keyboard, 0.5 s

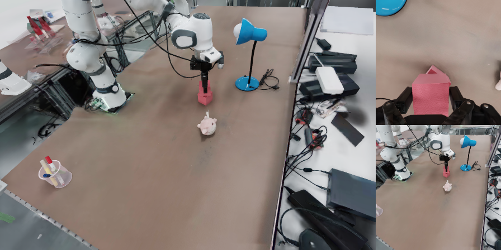R 20 650 850, 0 100 0, -6 0 -100, 64. Camera 745, -9 74 67, 99 12 0

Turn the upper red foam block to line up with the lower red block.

> d1 f1 x40
